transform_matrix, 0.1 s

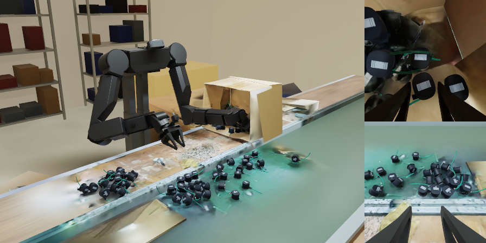R 466 -165 126, 85 0 -53, 0 -100 1, 41. L 453 395 41, 13 64 -76, 98 -20 1, 38. Camera 1408 -997 700, -70 63 -34, 67 74 0
right matrix: 0.533 0.001 0.846 0.466 0.005 -1.000 -0.002 -0.165 0.846 0.006 -0.533 0.126; gripper: 0.041
left matrix: 0.142 0.981 0.135 0.453 0.744 -0.196 0.639 0.395 0.653 0.009 -0.757 0.041; gripper: 0.038

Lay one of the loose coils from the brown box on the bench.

right gripper: 0.042
left gripper: 0.028
